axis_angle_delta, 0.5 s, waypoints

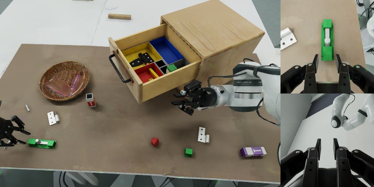R 355 -110 324, -36 85 38, -56 13 -82, 25. L 293 530 58, -3 -50 -86, -100 6 0, 41. Camera -2 -3 862, 57 3 -82, 5 -100 0

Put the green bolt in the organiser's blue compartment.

right position: 0.0 0.0 0.0; gripper: 2.5
left position: -0.2 -1.8 -3.1; rotation: 0.47 -0.48 0.74 0.7; gripper: 4.1
